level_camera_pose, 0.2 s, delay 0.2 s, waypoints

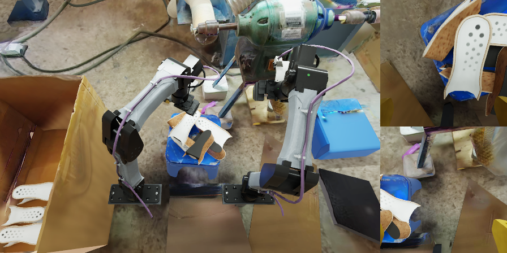R 285 618 459, 0 88 48, 100 2 -2, 93. L -42 719 478, -4 98 18, 88 12 -46, 86. Camera 1137, 0 88 47, 100 0 0
R571654365500588548600502498093 L489680369496598518588512454086

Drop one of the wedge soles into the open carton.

L497687366484599505584516448086
